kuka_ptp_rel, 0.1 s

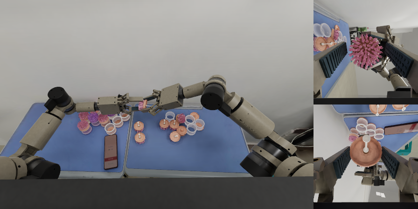R joints 147 -107 41 65 52 -62 -28, 472 48 195, 19 78 -60, -98 16 -11, 50. L joints -112 -97 104 -70 -85 69 -1, 480 61 191, 9 -99 -4, -5 -4 100, 65. Base. Head 0 53. Camera 78 0 721, 60 -1 -80, -1 -100 0

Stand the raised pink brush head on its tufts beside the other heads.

R: PTP_REL {A1 -0.12, A2 0.79, A3 0.26, A4 1.38, A5 0.32, A6 -0.72, A7 -0.45}
R: GRIP(34.8)
L: PTP_REL {A1 0.24, A2 0.54, A3 -0.26, A4 -0.73, A5 -0.22, A6 0.45, A7 -0.36}
L: GRIP(65.4)
